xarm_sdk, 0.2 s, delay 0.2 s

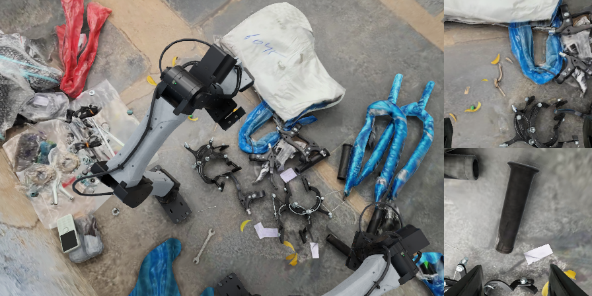R 343 -261 138, 6 -4 -100, -87 -49 -4, 48. L 273 257 315, 44 1 -90, 0 -100 -1, 98. Camera 67 -7 1068, 16 22 -96, 81 -59 0
right.set_servo_cartesian([343.5, -260.9, 138.0, -177.9, -3.5, -60.7])
right.set_gripper_position(419)
left.set_servo_cartesian([272.6, 257.5, 314.7, -179.4, -26.3, -0.3])
left.set_gripper_position(850)

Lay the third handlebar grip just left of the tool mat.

right.set_servo_cartesian([352.3, -261.8, 120.4, -179.4, -0.9, -71.3])
right.set_gripper_position(413)
